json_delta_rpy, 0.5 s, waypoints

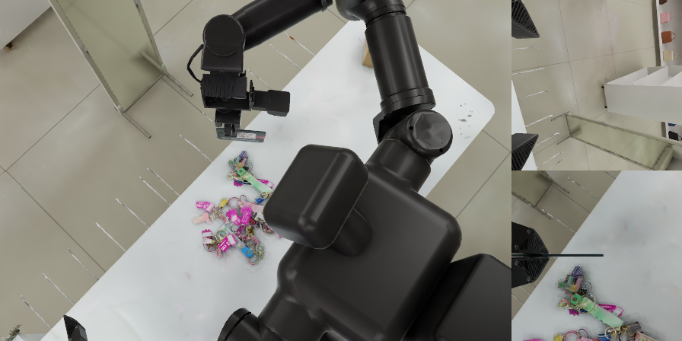R 356 -137 114, 2 0 -100, -52 86 -1, 3. L 374 444 234, 74 -29 -61, -36 -93 1, 103. Camera 44 194 1316, 16 -23 -96, -81 -59 0

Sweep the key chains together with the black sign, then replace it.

{"right": {"position": {"x": -9.9, "y": 7.6, "z": -36.1}, "rotation": {"roll": 0.0, "pitch": 0.5, "yaw": 0.9}, "grip": 0.00}}
